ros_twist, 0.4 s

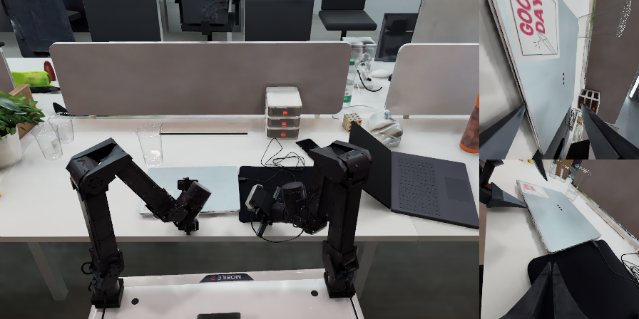R 271 -87 42, 59 71 -39, 80 -46 38, 6. L 298 106 58, 86 2 -51, 51 -3 86, 86. Camera -623 -7 900, 80 -4 -60, -5 -100 0

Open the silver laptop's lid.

right_twist: {linear: {x: 0.000, y: 0.000, z: 0.000}, angular: {x: 0.00, y: 0.00, z: 0.00}}
right_gripper: {position: 0.005}
left_twist: {linear: {x: 0.010, y: 0.000, z: 0.027}, angular: {x: 0.01, y: 0.02, z: -0.01}}
left_gripper: {position: 0.086}
